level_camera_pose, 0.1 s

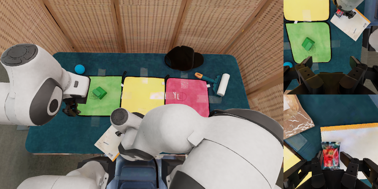R -88 857 106, -1 100 0, -69 -1 -73, 42. L -260 568 179, -3 100 0, -6 0 -100, 85. Camera 879, 0 94 35, 100 0 0
R478714276499600500431499427042 L435642295497600500494500400085

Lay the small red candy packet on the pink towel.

R484700278500600501432500427002
